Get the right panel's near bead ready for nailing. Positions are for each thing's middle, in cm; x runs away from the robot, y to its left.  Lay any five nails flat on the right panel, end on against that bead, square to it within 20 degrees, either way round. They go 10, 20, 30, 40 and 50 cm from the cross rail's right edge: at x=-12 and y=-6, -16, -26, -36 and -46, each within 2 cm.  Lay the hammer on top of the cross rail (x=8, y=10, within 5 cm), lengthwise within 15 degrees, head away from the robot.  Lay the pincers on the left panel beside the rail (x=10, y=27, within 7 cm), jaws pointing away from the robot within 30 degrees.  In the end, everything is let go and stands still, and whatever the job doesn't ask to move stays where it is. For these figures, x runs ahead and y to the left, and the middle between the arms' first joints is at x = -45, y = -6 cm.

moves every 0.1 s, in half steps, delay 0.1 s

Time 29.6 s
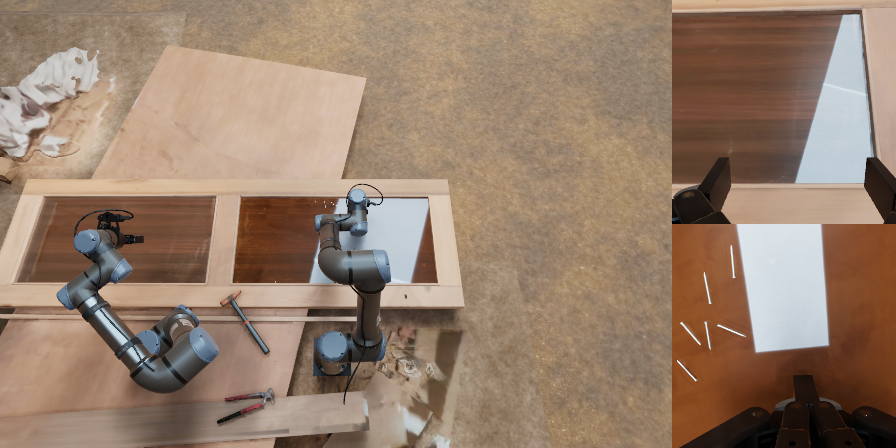C564 R531995488500600500593500462001 L310901431500589546600500500087

R500494500
R500484500
R500472500
R500464502
R500464502
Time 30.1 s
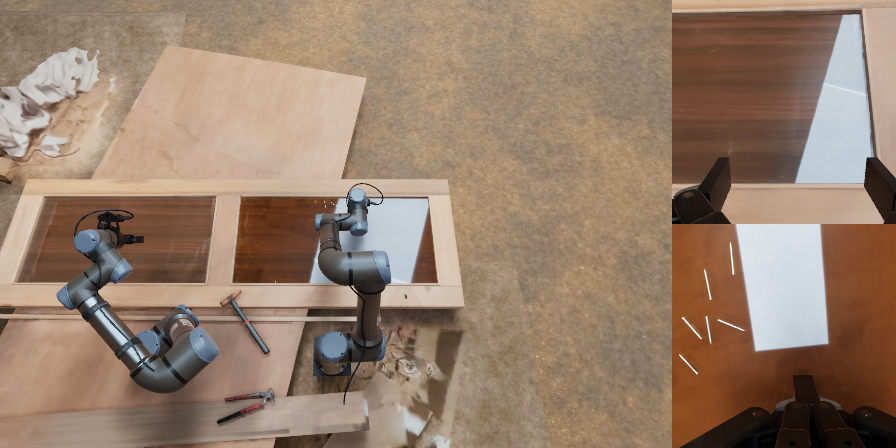C564 R531993487500600500593500462001 L310901431500589546600500500087

R500474504
R500486504
R500494504
R500496502
R500496502
R500496502
R500496502
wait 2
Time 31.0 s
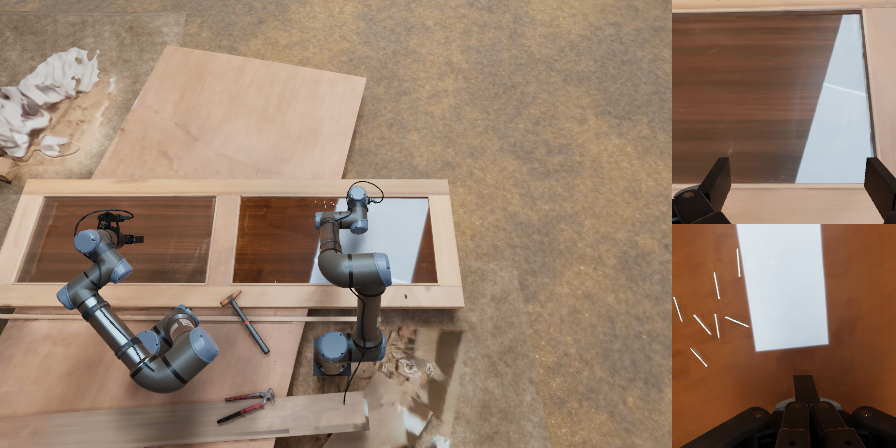C564 R531989488500600500593500462001 L310901431500589546600500500087

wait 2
R484498495500498500499
R438492476500492500499
R376488447500486500499
R325486412500480500499
R300488379500476500499
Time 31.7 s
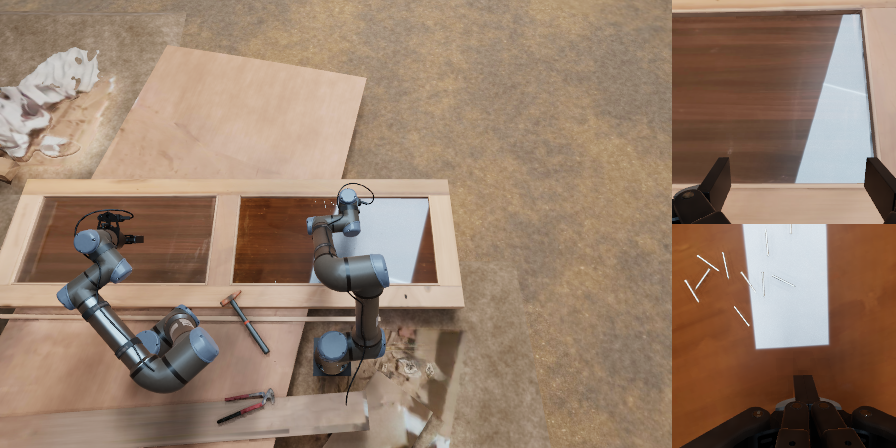C564 R512987480500600500595500469001 L310901431500589546600500500087

R299492347498472500499
R315498326498470500499
R344506315500470500499
R380512322500472500499
R418516342500476498499
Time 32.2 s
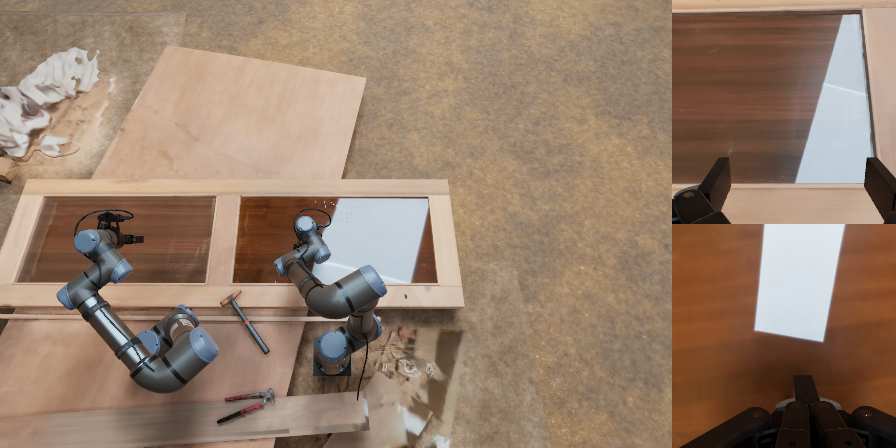C564 R475986446500600500599500489001 L310901431500589546600500500087

R449516377500482498499
R475512421500488500499
R491508465
R499504492
hold
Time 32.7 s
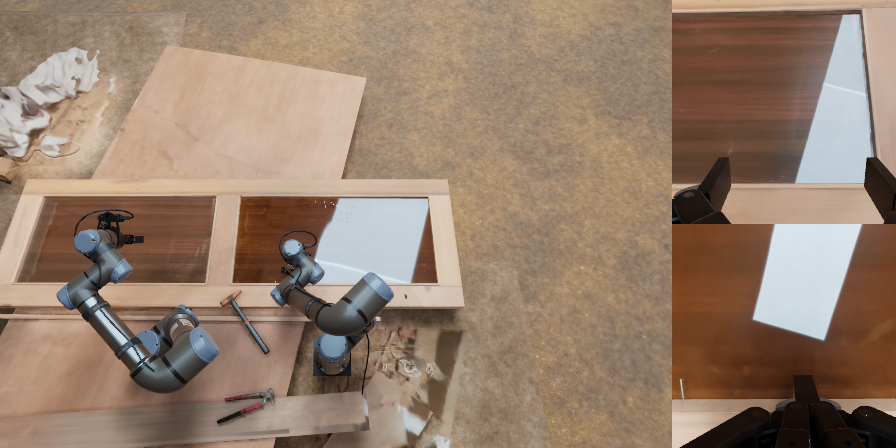C564 R465989425499600500600501501001 L310901431500589546600500500087

R502502498
hold
R502502498
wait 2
R502512496
R501520492
R501518492
R499516494
R501516494
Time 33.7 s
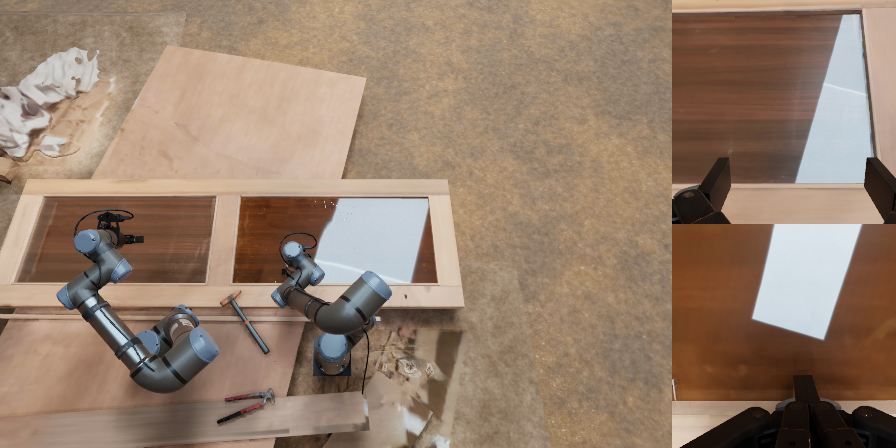C564 R465991424500600500600500501001 L310901431500589546600500500087

R501518494
R500510496
R498508498
R498508496
R500506498500500500514
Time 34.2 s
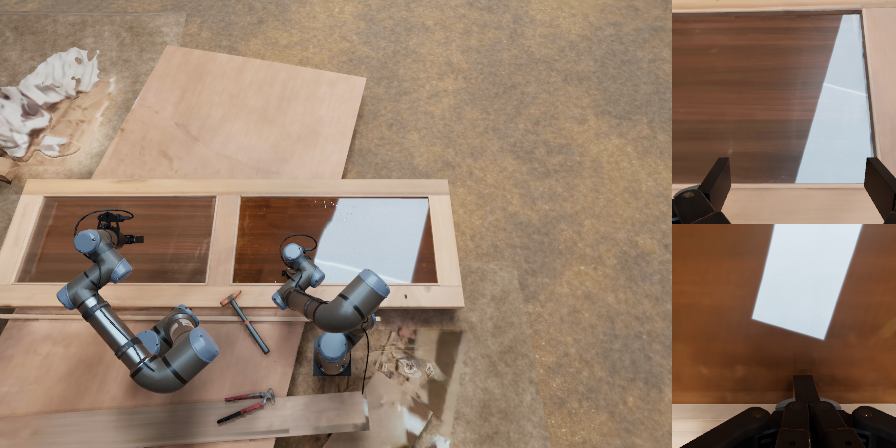C564 R465994423500600500600500501001 L310901431500589546600500500087

R500502498500500500513
R500498498500500498512
R500496500
R500486502
R499474506
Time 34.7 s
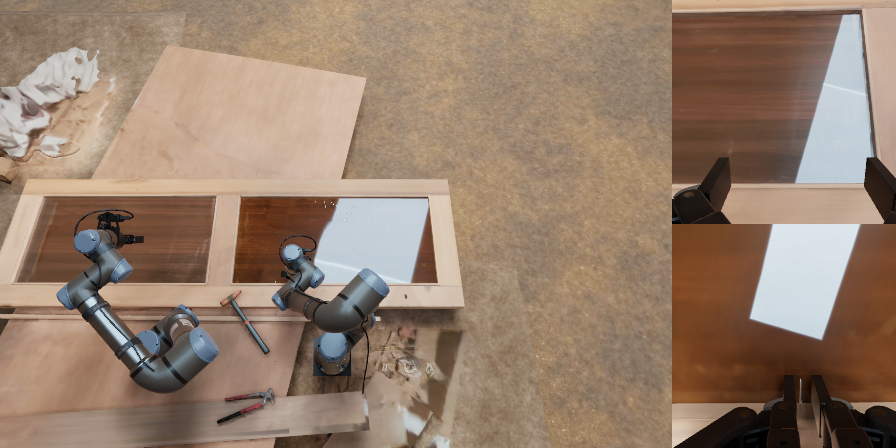C564 R466994422501600500600499501013 L310901431500589546600500500087

R499466506
R499468506
R498480504
R498490504
R498496502
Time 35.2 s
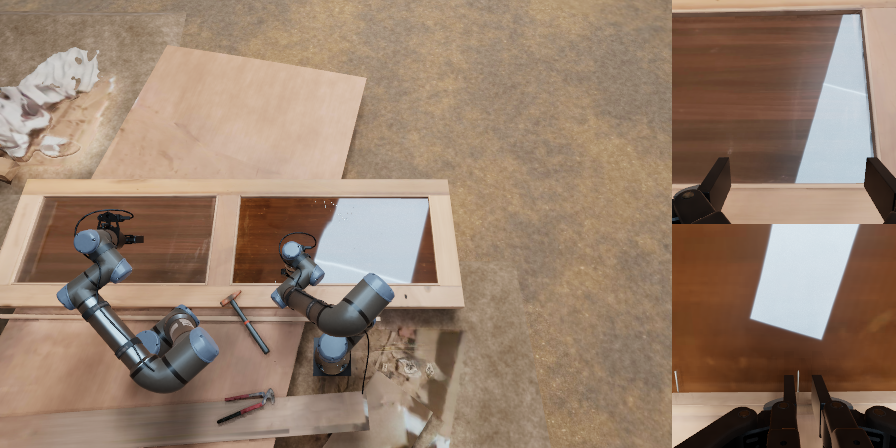C564 R466989423501600500600499501013 L310901431500589546600500500087

hold
hold
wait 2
R503498508500504502500
R515496532500510502500
R532492565500520500500
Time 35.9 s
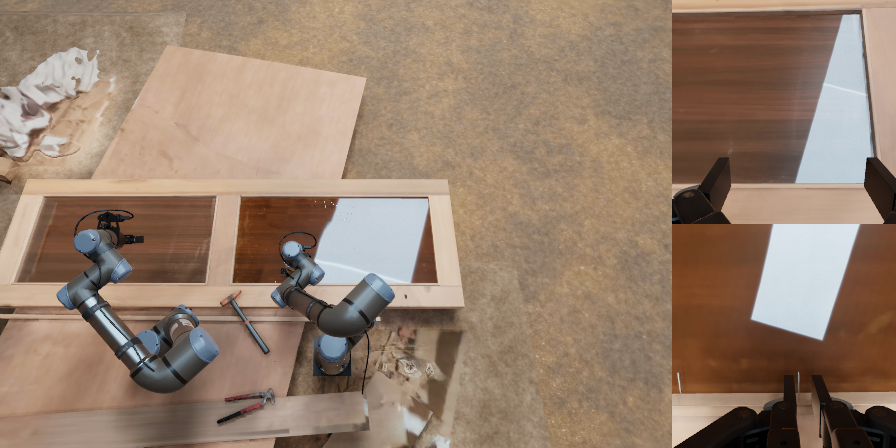C564 R466988424500600500600500499013 L310901431500589546600500500087

R557490598500528500500
R585490622500536500500
R616492637500542500500
R645494646498546500500
R678500643498548500500
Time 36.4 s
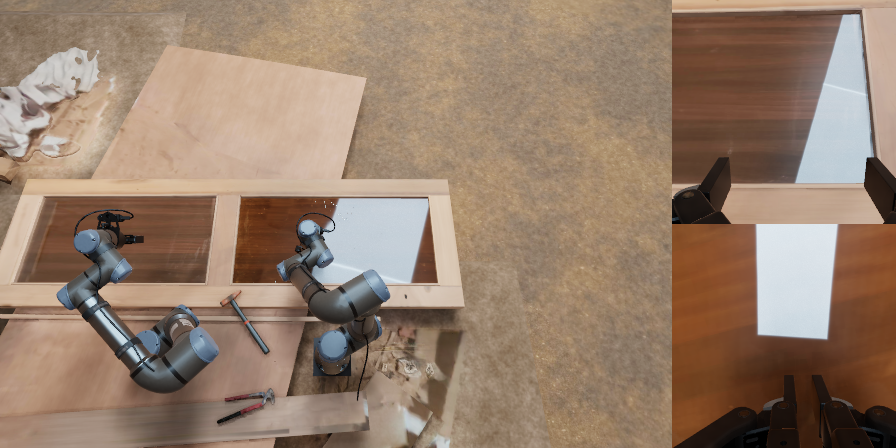C564 R487986453500600500595500470013 L310901431500589546600500500087

R703506631498550500500
R719512610500548500500
R725514587500546500500
R717518562500540500500
R691518538498534500500
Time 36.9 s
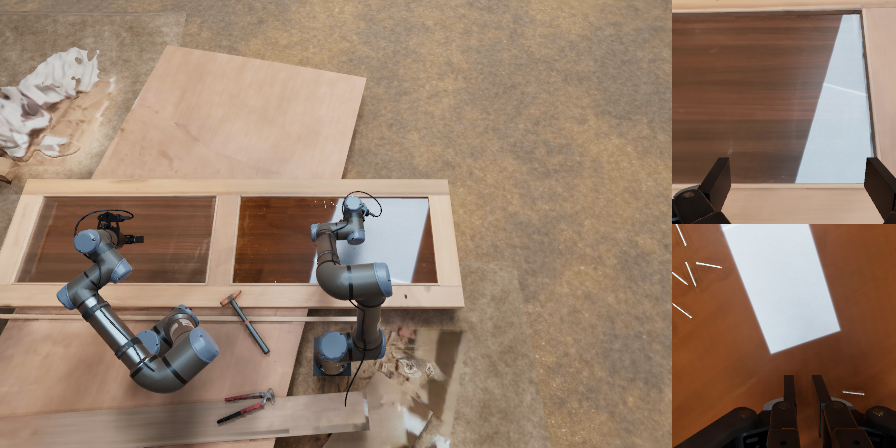C564 R531987476500600501579501439013 L310901431500589546600500500087

R649516520498526500500
R594512509498516500500
R540508502500508500500
R510504499
hold
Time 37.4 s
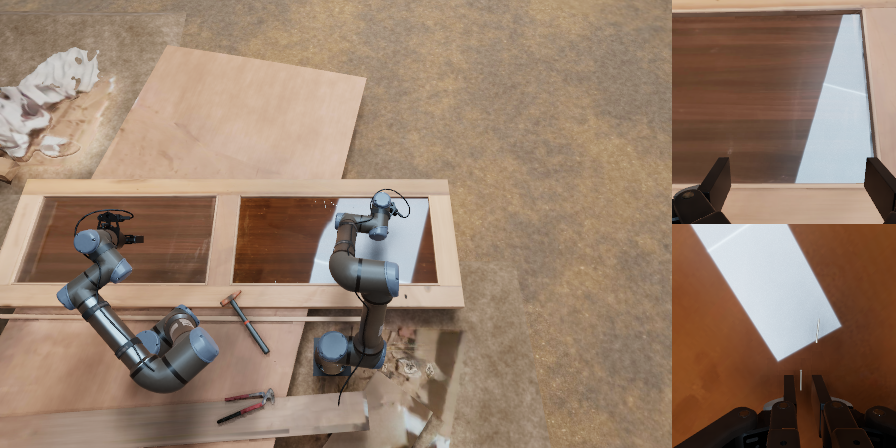C564 R556989480500600500569500427013 L310901431500589546600500500087

hold
hold
R500506498500500500494
R500512498500500500494
R500514500500500500495
R500516500
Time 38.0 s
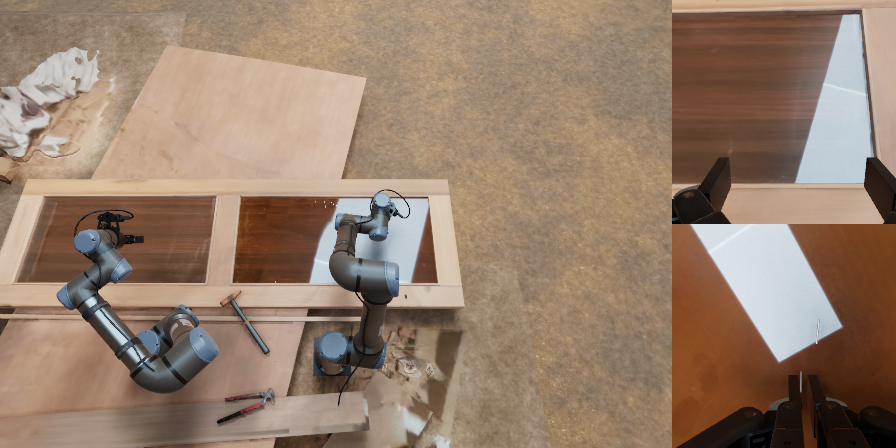C564 R556990480500600501569500427008 L310901431500589546600500500087

R500514500
R500510498
R500510498
R500510498
R500510498
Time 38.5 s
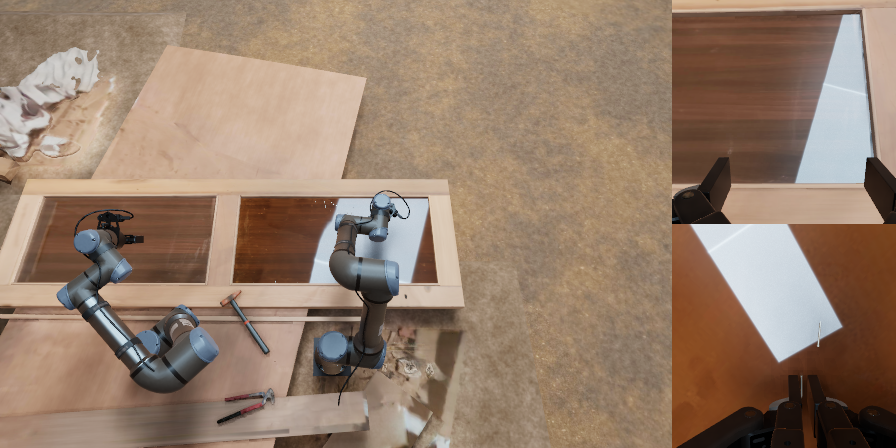C564 R556992480500600500569500427008 L310901431500589546600500500087

R500510498
R500510498
R500510500
R500510498
R500510500
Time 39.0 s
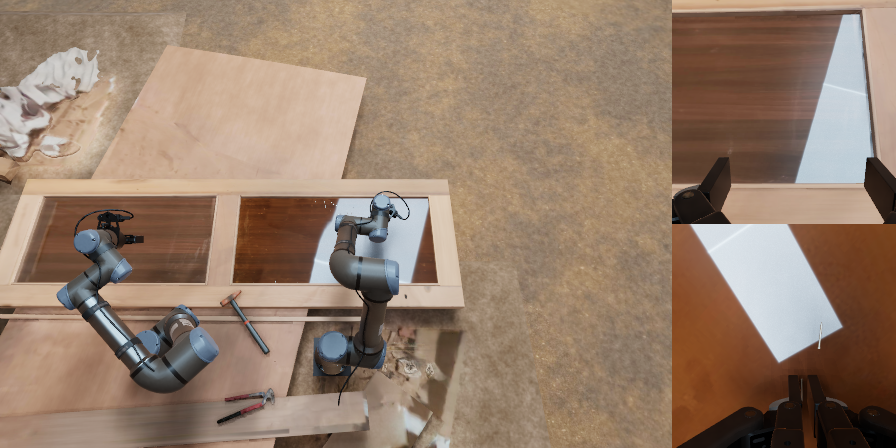C564 R556993480500600500569500427008 L310901431500589546600500500087

R500510500
R500508500
R500508500
R500508498
R498510498
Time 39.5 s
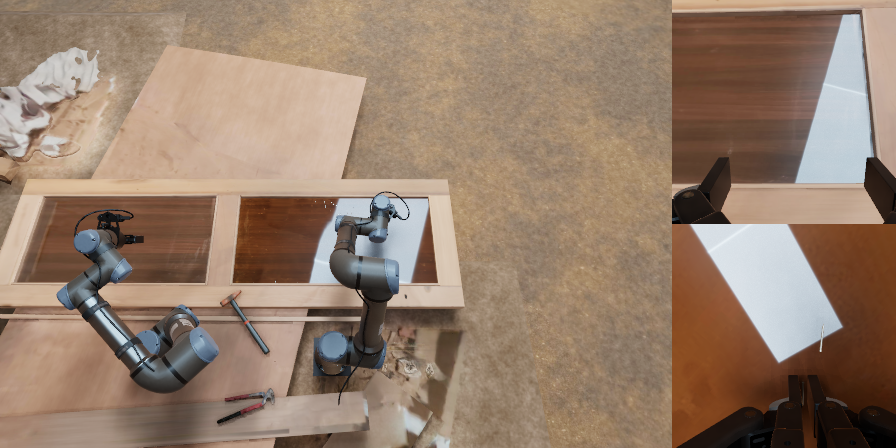C564 R556994480500600500569500427008 L310901431500589546600500500087

R498508498
R500506498
R500504500
R500504500
hold
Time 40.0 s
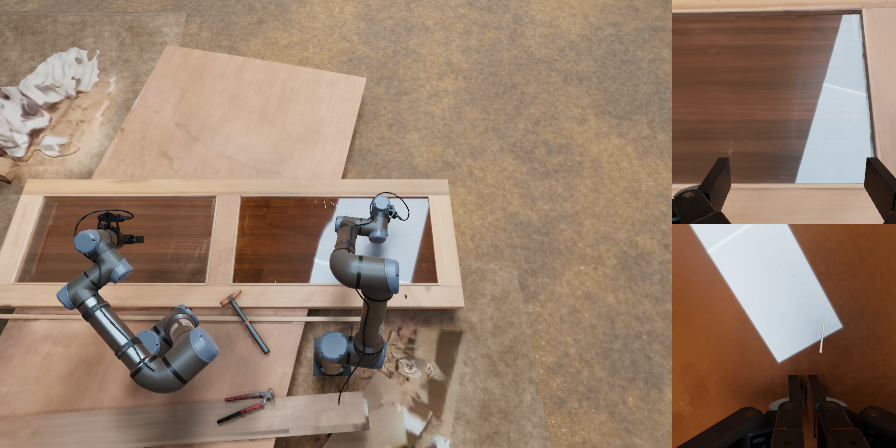C564 R556995480500600500569500427008 L310901431500589546600500500087

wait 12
R500502500500500500492
R500502500500500500492
R500500500500500500493
hold
R500498500
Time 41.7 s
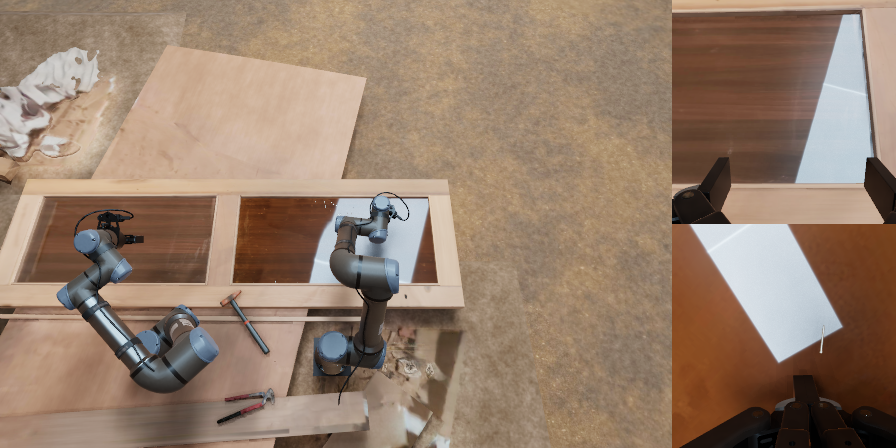C564 R556995480500600500569500427001 L310901431500589546600500500087

R500496500
R500486500
R500474500
R500464502
R500464502
R500476502
R500486504
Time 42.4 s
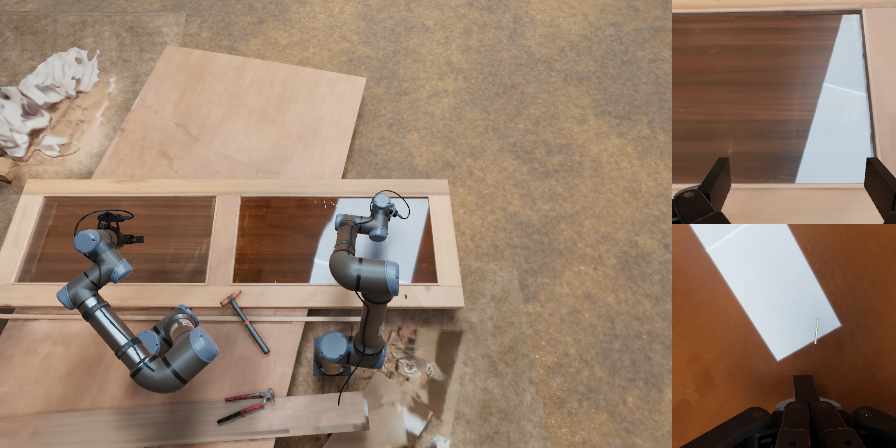C564 R556991480500600500569500427001 L310901431500589546600500500087

R500494504
R500494504
R500496502
R500496502
R500496502
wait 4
R476496494500494500499
R416488474500480500499
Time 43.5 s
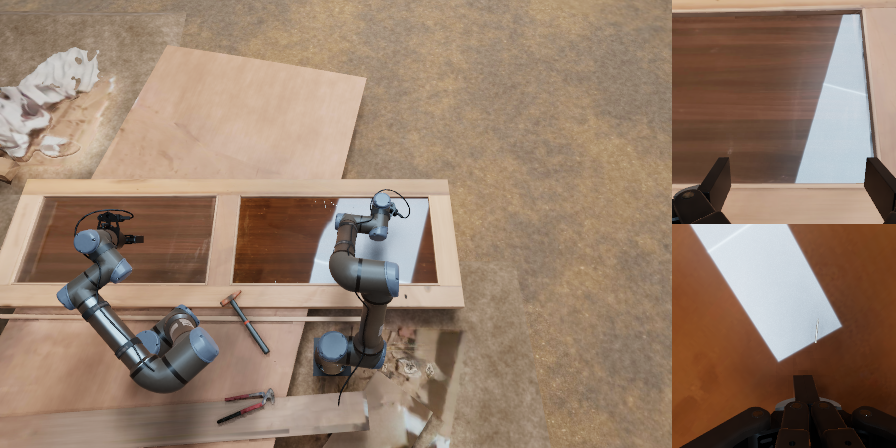C564 R556989480500600500569500428001 L310901431500589546600500500087

R337478439498460500499
R279476395498444500499
R260482354500432500499
R279496321500426500499
R319508307500426500499
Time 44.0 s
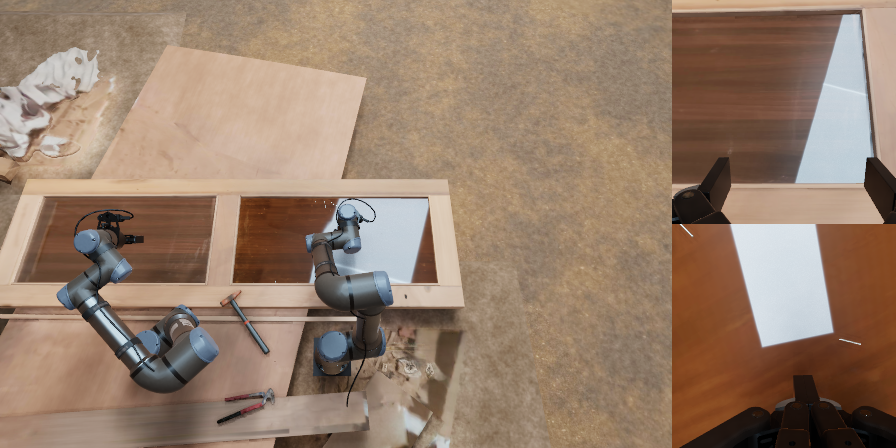C564 R515985459500600500591500458001 L310901431500589546600500500087

R368520315500434500499
R415524348500448500499
R455522399500466500499
R484512454500486500499
R497506488
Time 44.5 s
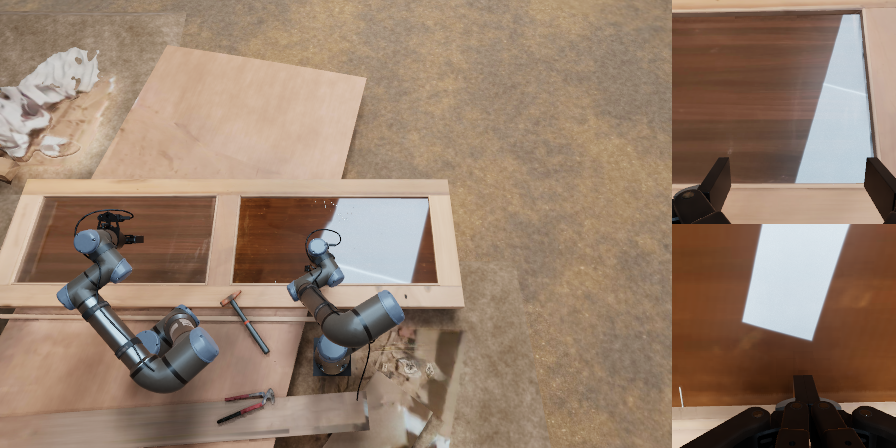C564 R490989425500600500600500500001 L310901431500589546600500500087

hold
hold
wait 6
R500508496
R501516494
R501518494
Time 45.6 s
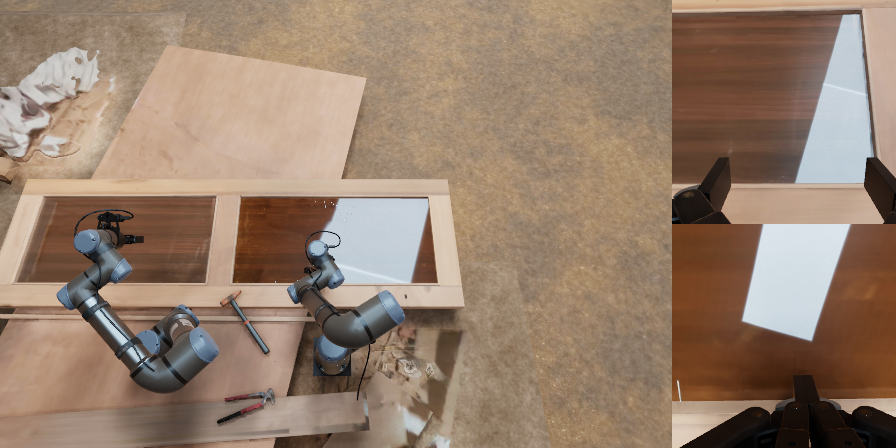C564 R490990424500600500600500500001 L310901431500589546600500500087

R501516494
R499516494
R499516492
R498512496
R500508496
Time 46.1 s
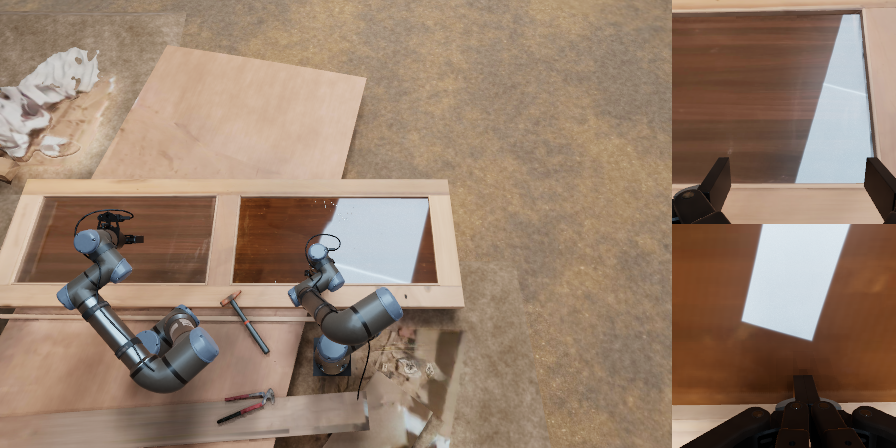C564 R490994423500600500600500500001 L310901431500589546600500500087

R500506498
R500504498500498500514
R500502498500498500513
R500498498500498500512
R498496500
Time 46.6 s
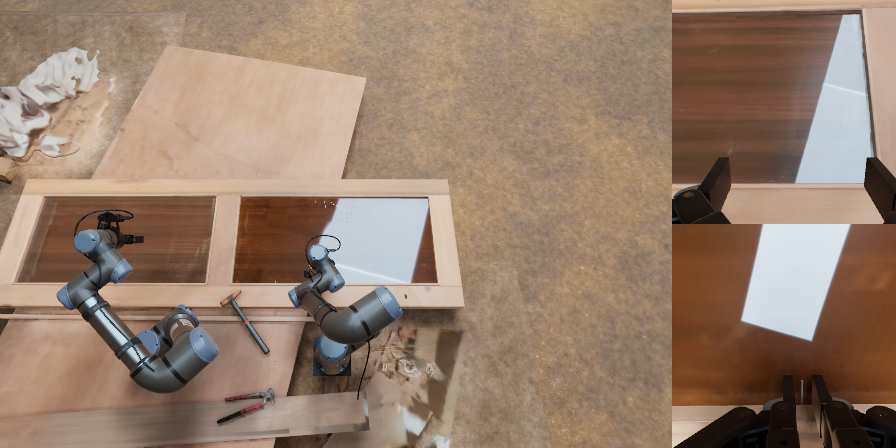C564 R491995422500600500600500500014 L310901431500589546600500500087

R498484502
R497476506
R499468506
R499468506
R500478504
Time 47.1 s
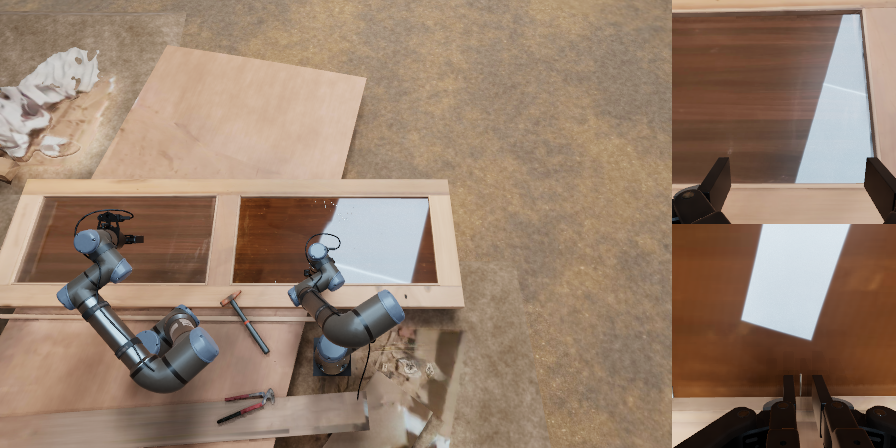C564 R491990423500600500600500501014 L310901431500589546600500500087

R498490504
hold
hold
R503494514500504500500
R514486547500516500500
R538478594500532500500
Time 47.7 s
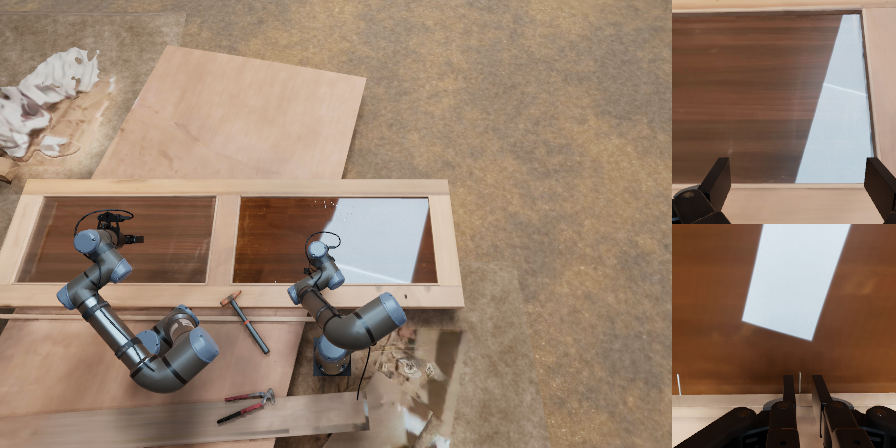C564 R491988425500600500600500499014 L310901431500589546600500500087

R568474639500548500500
R607476670500558500500
R650486684500564500500
R692498682500568500500
R724512661498568500500
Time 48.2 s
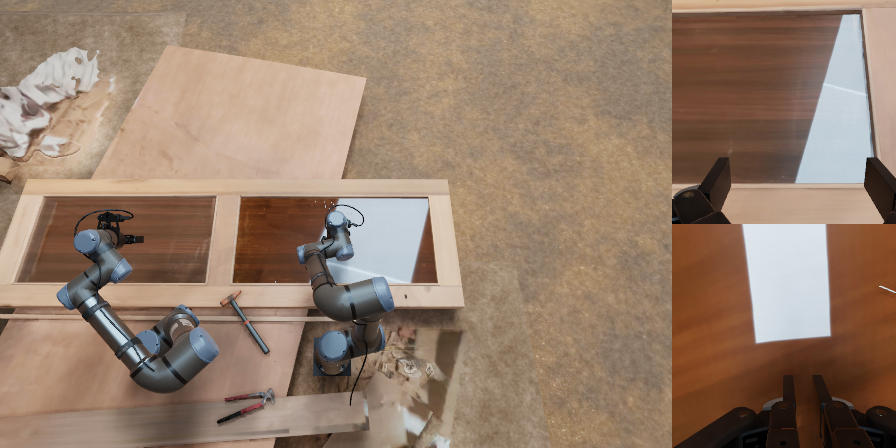C564 R513984459500600500591500459014 L310901431500589546600500500087

R739522630498564500500
R728530593500554500500
R689530559500542500500
R624522531500528500500
R555510513498512500500
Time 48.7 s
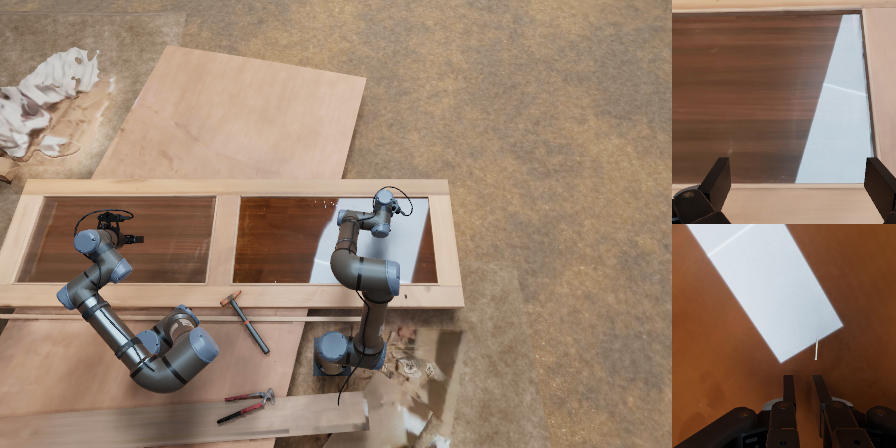C564 R562989484500600500565500424014 L310901431500589546600500500087

R512502501
hold
hold
hold
R500506500500500500494
R500510500500500500494
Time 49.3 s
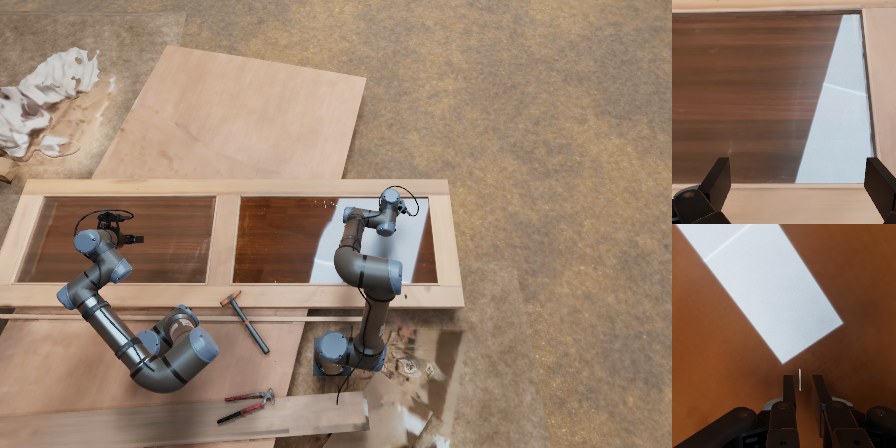C564 R566989485500600500562500422013 L310901431500589546600500500087

R500514500500500500494
R500512500
R500512500
R500510500
R500510500
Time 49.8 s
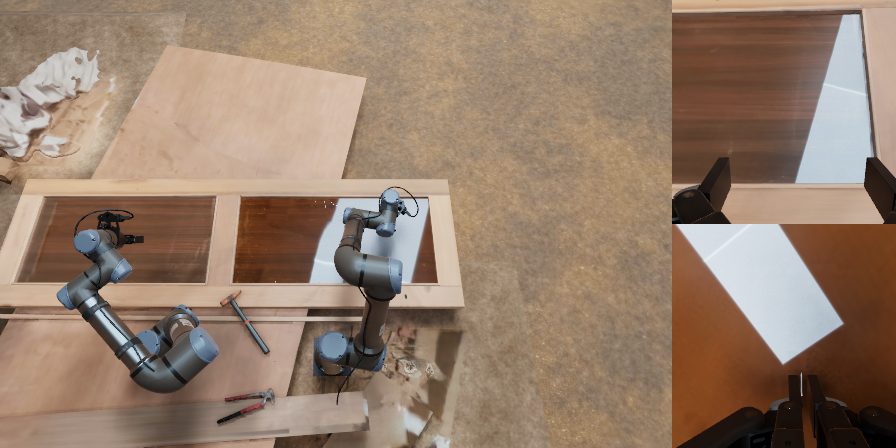C564 R566992485500600500562500422007 L310901431500589546600500500087

R500508500
R500508498
R500508498
R500508498
R500508500
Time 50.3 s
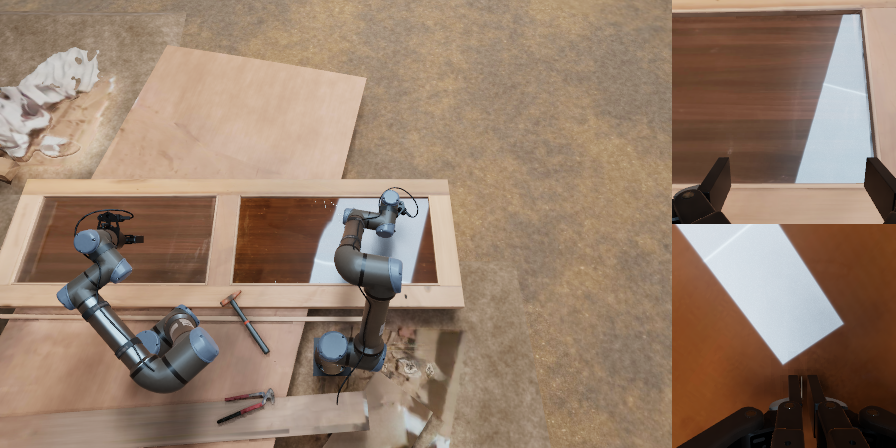C564 R566993485500600500562500422007 L310901431500589546600500500087

R500508500
R500508500
R500508500
R500508498
R500508498
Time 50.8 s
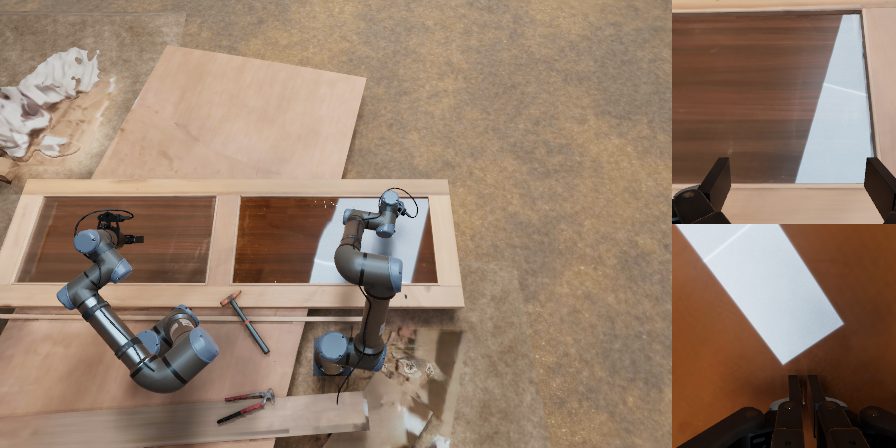C564 R566994485500600500562500422007 L310901431500589546600500500087

R500508498
R500506500
R500506500
R500504500
hold
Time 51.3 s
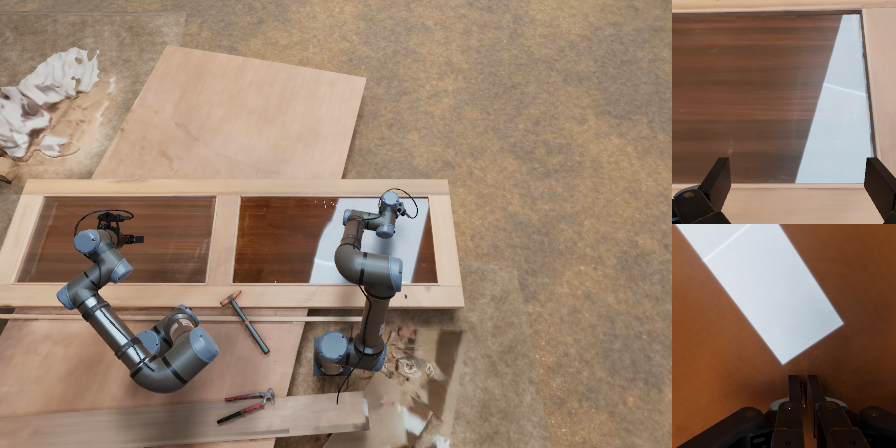C564 R566995485500600500562500422007 L310901431500589546600500500087

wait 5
R500502498500498500492
R500500498500498500492
R500498498500498500493
R500496498
R500494498
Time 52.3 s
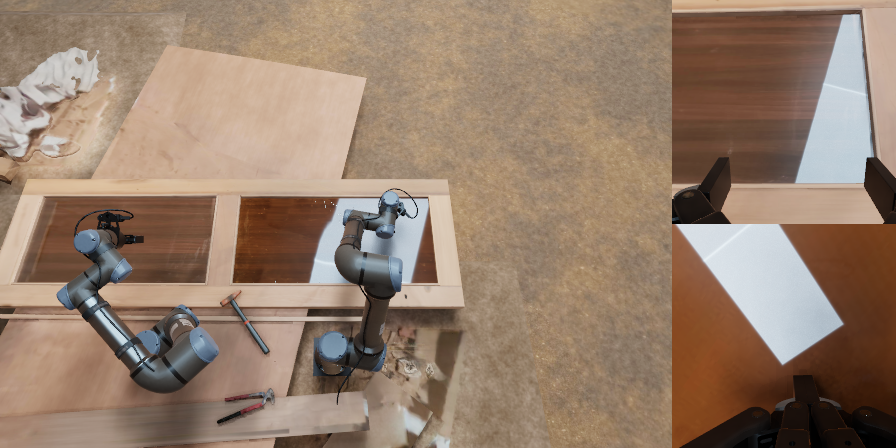C564 R566995485500600500563500423001 L310901431500589546600500500087

R500492498
R500482500
R500472500
R500464502
R502464502
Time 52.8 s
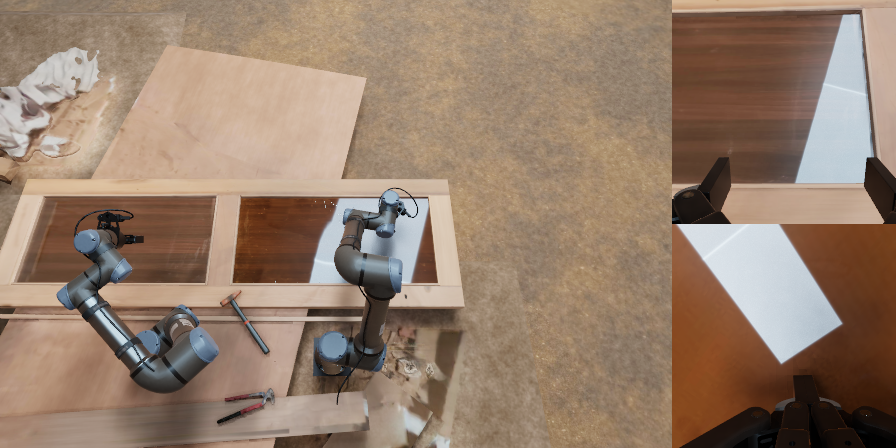C564 R566992484500600499563499423001 L310901431500589546600500500087

R502476502
R500486502
R500494502
R500494502
R500494500
R500494500
R500496500
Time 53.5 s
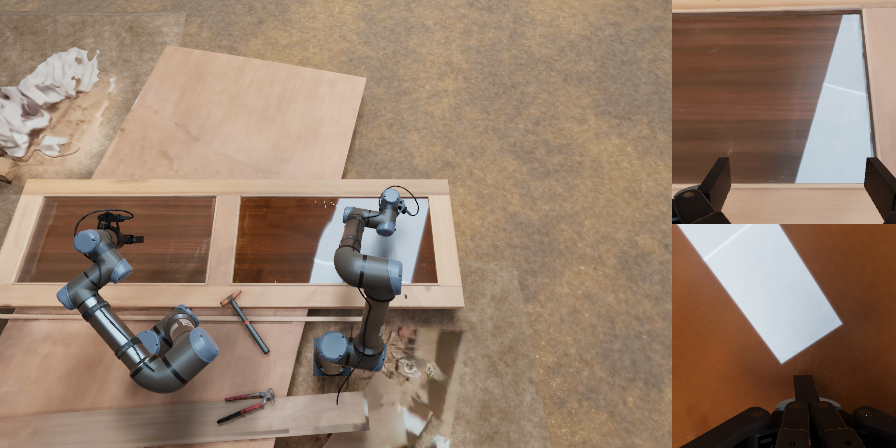C564 R566989485500600499563500423001 L310901431500589546600500500087

hold
hold
R488496495500496500499
R454490476500486500499
R408480447500470500499
R369474414500454500499
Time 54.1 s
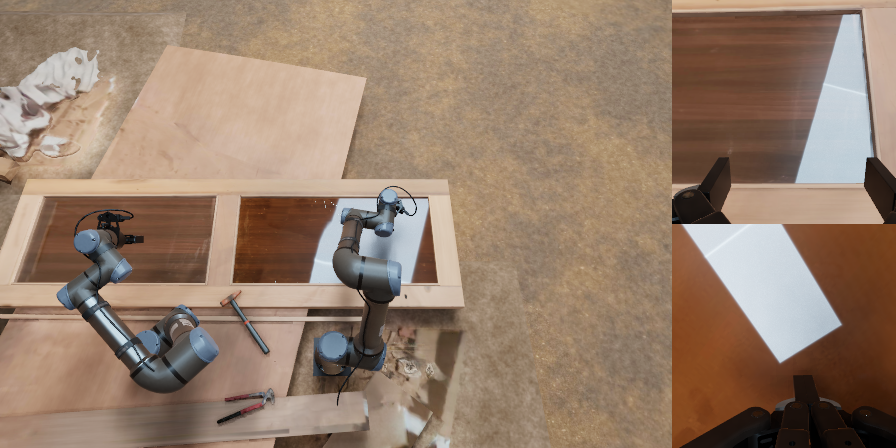C564 R561988482500600500567500426001 L310901431500589546600500500087

R350476384500442500499
R346484357500436500499
R358496340502432500499
R377508332502432500499
R403520334500436500499
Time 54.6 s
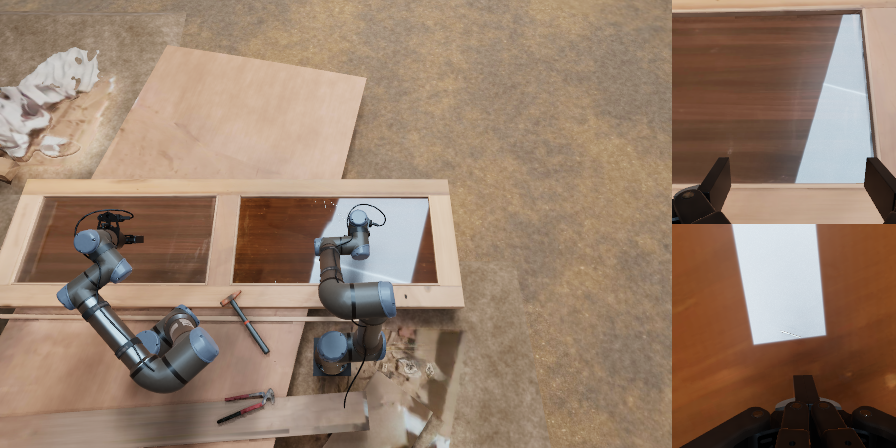C564 R526984448500600500596500471001 L310901431500589546600500500087

R431526355500446500499
R456526386500458500499
R476520430500474500499
R489510469500488500499
R499504494
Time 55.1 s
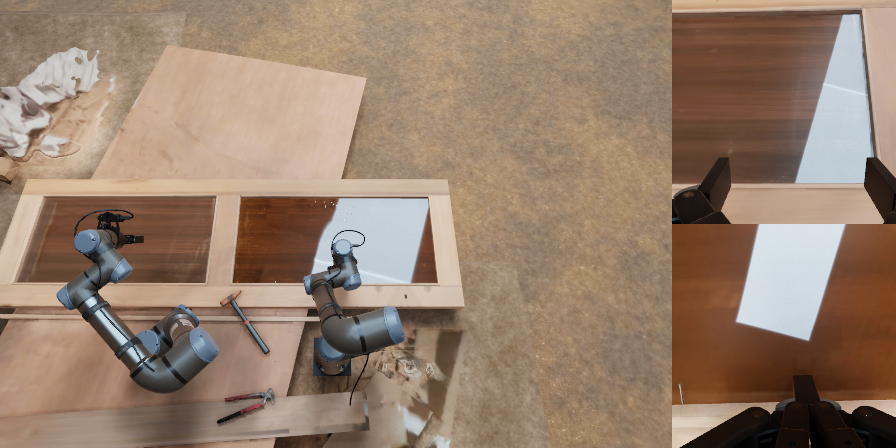C564 R515989425500600500600500499001 L310901431500589546600500500087

R500500498
hold
hold
hold
hold
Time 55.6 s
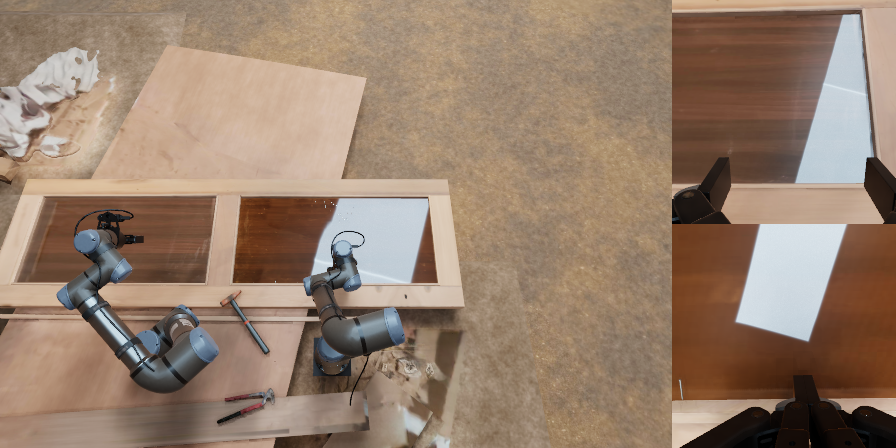C564 R515989425500600500600500500001 L310901431500589546600500500087

R500510496
R501518494
R501518494
R499516494
R499516494
R499518494
